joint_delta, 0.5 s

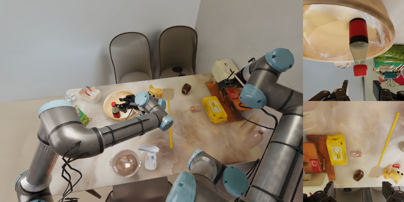R joints 45 -127 110 -94 -71 -40, 370 -480 431, 47 0 -88, 2 100 1, 88. L joints 27 -51 74 -60 -38 -147, 562 79 181, 48 80 -37, -85 53 3, 48. Camera -121 -24 1020, 62 -10 -78, -16 -99 0

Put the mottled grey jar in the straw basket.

L486465475454459603536
